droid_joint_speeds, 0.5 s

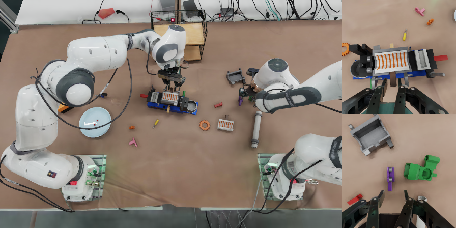R joints -35 2 55 -157 -15 159 49, 370 -381 77, 4 -6 -100, -25 -97 5, 48. L joints -21 48 -31 -80 11 107 145, 433 43 102, -34 7 -94, 26 96 -3, 25. Camera -57 34 1055, 33 2 -94, -1 -100 -2

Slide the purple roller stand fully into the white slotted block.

[0.37, 0.14, -0.43, 0.05, -0.30, 0.10, 0.22, 0.43, 0.00, 0.00, 0.00, 0.00, 0.00, 0.00, 0.00, 0.70]
